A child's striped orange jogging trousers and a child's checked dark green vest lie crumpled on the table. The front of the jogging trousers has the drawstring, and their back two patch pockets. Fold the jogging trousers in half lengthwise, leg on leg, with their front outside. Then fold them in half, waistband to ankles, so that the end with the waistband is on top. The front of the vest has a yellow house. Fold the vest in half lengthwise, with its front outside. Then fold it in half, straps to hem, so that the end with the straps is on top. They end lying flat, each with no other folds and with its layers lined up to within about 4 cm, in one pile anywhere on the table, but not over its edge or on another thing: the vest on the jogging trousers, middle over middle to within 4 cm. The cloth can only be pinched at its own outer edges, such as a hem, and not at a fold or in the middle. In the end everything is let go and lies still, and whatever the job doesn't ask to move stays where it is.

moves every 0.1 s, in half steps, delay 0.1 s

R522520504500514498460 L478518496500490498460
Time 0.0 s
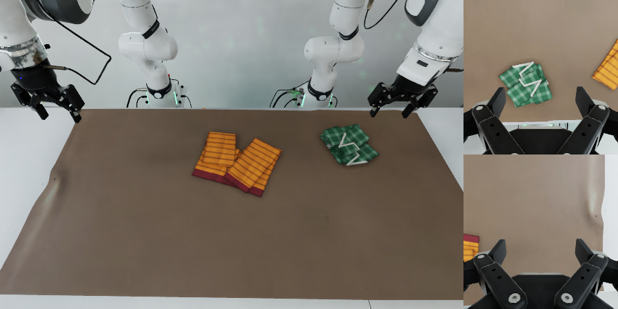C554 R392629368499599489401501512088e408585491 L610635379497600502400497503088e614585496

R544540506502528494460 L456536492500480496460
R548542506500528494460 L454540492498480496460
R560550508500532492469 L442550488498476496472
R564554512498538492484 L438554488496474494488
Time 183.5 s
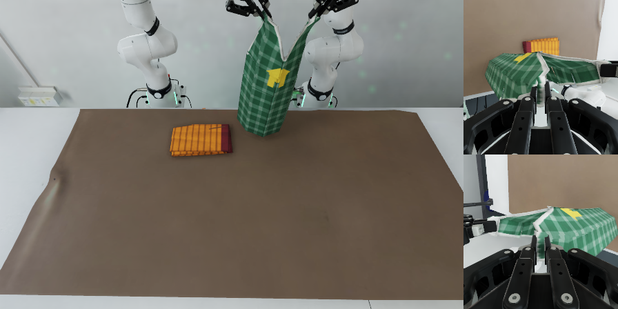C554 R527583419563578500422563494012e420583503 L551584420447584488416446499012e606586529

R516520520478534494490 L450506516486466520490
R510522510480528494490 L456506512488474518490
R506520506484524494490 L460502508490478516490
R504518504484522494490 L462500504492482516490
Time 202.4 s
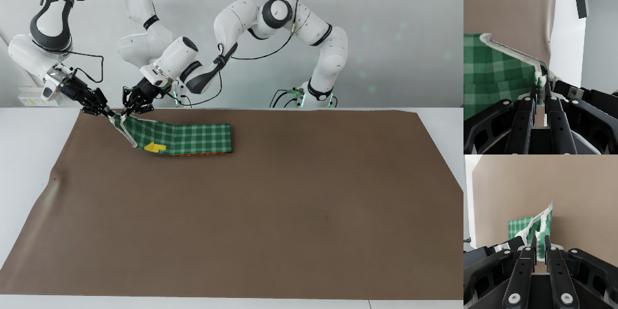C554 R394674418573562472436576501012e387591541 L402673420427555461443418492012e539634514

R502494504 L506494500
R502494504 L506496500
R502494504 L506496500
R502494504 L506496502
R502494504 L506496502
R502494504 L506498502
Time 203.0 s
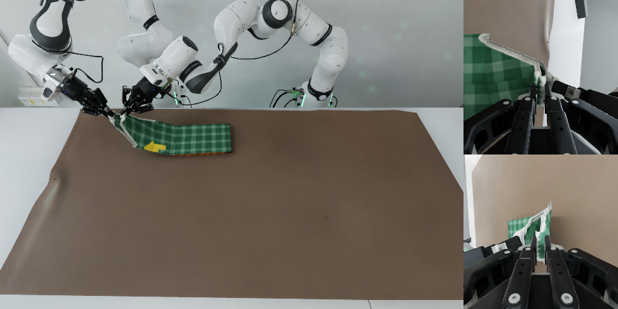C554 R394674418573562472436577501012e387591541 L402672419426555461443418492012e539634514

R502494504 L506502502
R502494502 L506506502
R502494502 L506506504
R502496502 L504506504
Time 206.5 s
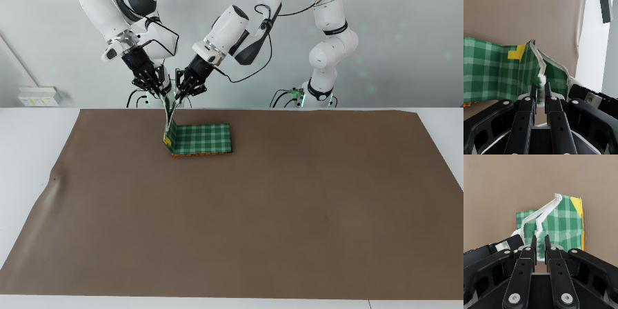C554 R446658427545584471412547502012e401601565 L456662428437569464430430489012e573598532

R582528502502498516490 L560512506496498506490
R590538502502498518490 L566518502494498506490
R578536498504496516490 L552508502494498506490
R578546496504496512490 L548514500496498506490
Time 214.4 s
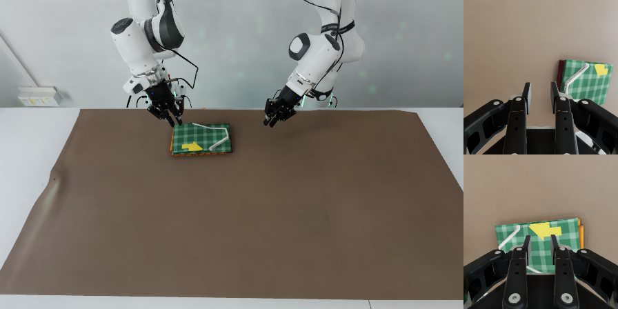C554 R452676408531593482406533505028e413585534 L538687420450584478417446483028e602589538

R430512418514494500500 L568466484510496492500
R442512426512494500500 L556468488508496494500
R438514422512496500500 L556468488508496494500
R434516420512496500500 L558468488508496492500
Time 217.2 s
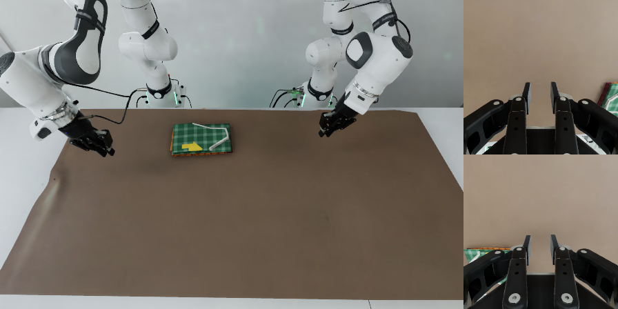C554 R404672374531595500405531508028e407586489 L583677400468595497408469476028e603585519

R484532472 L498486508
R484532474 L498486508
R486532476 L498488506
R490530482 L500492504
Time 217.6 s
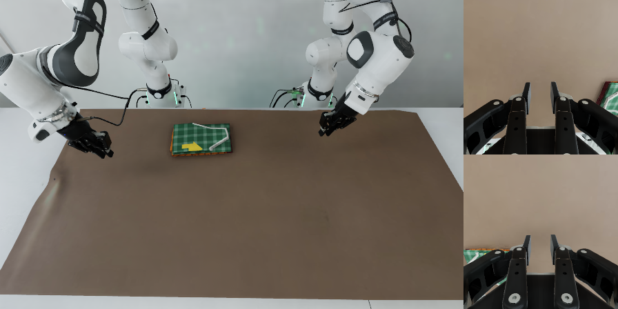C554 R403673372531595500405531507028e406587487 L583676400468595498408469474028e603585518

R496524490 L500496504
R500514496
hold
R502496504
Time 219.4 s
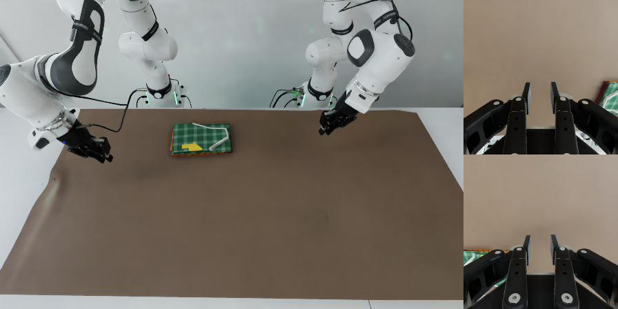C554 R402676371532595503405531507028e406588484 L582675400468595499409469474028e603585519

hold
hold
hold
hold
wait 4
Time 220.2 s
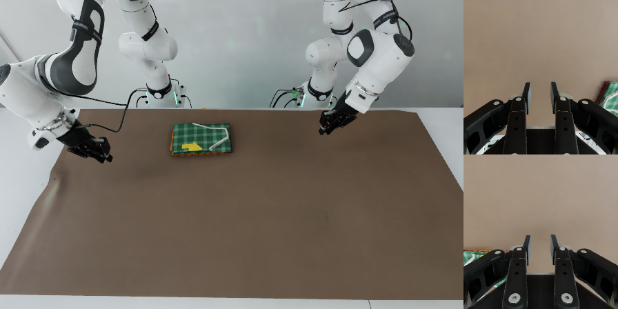C554 R402676371531595502405531507028e406588484 L583675401469595499408469474028e603585519

hold
hold
hold
hold
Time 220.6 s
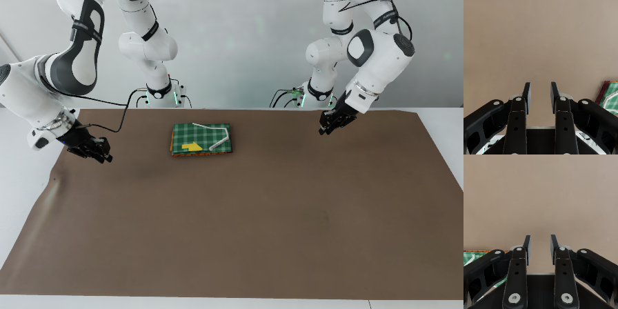C554 R402676371531595502405531507028e406588484 L583675401469595499408469474028e603585519

hold
hold
hold
hold
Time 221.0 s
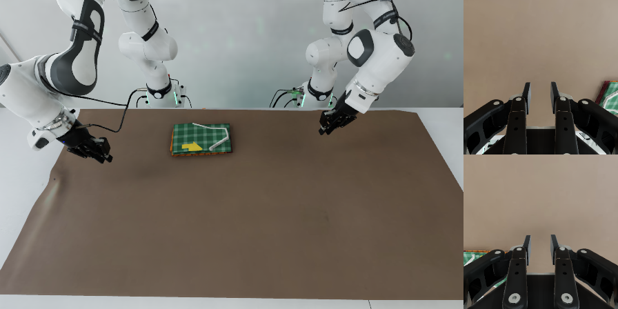C554 R402676371531595502405531507028e406588484 L583675401469595499408469474028e603585519

hold
hold
hold
hold
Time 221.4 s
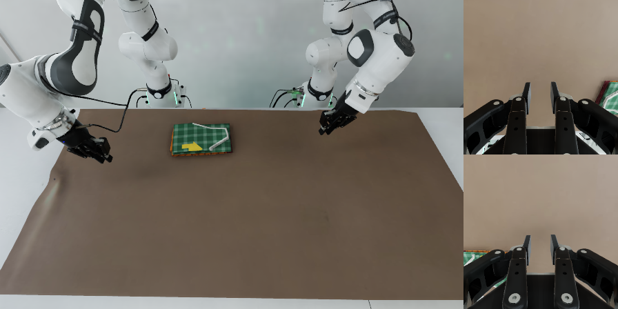C554 R402676371531595502405531507028e406588484 L583675401469595499408469474028e603585519

done
